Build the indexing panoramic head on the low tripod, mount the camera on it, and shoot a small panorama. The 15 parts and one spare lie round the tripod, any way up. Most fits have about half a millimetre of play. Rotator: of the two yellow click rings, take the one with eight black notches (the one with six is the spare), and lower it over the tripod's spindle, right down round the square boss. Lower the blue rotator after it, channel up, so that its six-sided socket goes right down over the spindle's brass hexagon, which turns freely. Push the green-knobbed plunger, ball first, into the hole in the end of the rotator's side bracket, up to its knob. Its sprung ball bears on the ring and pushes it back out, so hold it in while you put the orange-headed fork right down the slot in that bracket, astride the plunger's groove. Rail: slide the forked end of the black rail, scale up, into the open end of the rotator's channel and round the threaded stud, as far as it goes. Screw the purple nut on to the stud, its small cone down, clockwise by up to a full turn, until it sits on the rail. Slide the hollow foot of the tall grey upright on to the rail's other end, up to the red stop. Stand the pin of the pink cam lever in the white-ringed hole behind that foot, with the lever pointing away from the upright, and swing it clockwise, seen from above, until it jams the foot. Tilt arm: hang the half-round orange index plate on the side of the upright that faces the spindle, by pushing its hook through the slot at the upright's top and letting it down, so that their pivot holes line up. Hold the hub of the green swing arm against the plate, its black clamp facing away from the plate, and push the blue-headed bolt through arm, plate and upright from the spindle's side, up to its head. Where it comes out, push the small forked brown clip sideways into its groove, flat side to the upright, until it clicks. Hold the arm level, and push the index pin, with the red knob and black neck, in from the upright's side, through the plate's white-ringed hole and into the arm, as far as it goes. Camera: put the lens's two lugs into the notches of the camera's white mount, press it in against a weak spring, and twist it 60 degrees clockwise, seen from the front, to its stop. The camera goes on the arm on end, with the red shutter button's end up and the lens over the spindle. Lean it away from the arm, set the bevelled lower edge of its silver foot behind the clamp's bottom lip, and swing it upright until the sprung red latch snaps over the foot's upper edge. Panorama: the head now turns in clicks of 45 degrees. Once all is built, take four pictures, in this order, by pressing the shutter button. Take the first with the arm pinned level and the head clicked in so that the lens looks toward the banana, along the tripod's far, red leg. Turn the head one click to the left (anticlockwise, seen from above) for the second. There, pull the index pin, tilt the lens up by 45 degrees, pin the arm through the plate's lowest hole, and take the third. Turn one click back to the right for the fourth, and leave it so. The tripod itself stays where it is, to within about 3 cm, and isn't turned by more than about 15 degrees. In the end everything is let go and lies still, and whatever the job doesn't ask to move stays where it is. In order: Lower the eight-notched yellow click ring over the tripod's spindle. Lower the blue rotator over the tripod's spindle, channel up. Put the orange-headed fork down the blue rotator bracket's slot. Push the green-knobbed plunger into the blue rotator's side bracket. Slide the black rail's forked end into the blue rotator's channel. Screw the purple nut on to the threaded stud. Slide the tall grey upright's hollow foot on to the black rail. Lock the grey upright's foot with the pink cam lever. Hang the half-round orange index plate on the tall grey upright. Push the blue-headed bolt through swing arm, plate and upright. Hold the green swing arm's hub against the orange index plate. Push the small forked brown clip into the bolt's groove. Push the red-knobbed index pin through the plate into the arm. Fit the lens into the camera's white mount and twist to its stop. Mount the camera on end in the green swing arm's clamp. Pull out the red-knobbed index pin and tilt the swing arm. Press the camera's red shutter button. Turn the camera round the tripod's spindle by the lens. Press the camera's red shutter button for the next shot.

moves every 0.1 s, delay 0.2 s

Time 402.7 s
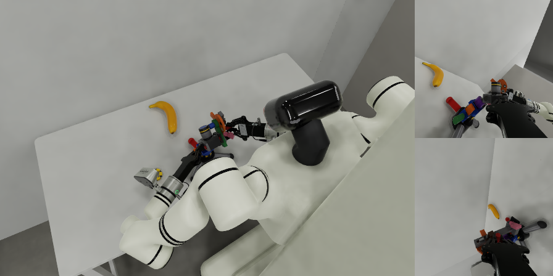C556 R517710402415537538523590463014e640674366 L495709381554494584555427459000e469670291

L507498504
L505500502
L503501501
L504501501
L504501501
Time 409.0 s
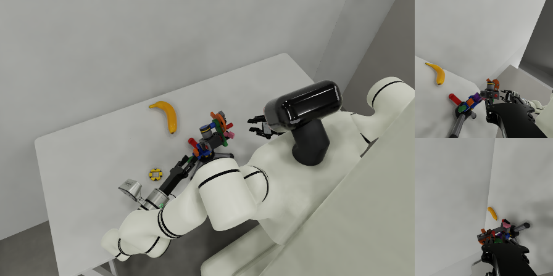C556 R536705400415537538523590464028e655659355 L487706369558491581551427455054e467669296

done
